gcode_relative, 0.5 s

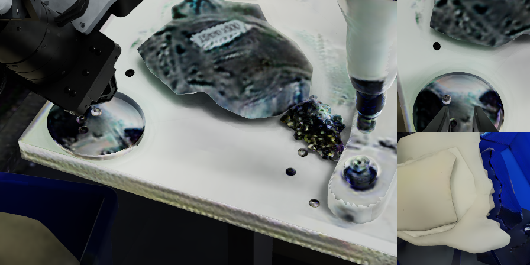R 274 -269 319, 47 0 -88, 1 -100 0, 98. L 373 484 59, 56 7 -83, 7 -100 -3, 19. Camera -97 -106 751, 50 49 -71, 68 -73 -3

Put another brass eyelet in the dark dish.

T2 G91 G1 X29.7 Y-63.0 Z-6.5 A-3.0 B0.2 C-1.1 S20.9
